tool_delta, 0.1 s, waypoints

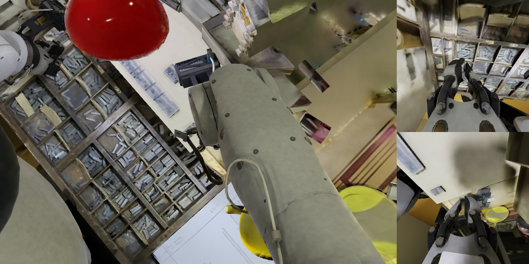R 44 821 145, -1 100 3, 95 0 32, 6. L -307 1013 348, 23 94 26, 74 0 -67, 1. Camera 952, 0 98 18, 100 0 0

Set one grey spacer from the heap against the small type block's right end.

R500500504500500500499 L499500500500500500499
